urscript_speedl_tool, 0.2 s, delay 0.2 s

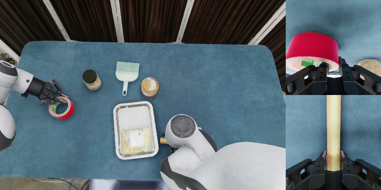R 143 828 100, 9 100 -1, -7 0 -100, 25. L -371 808 294, 69 71 -16, 22 1 98, 18. Camera 849, 1 93 36, 100 -1 0

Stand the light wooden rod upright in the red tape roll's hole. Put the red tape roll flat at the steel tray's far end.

speedl(in_tool([-0.008, -0.013, -0.183, -0.02, -0.09, -0.01]), a=5) # right
rq_move(255) # right
speedl(in_tool([-0.135, 0.003, -0.084, 0.00, 0.00, 0.00]), a=5) # left
rq_move(254) # left
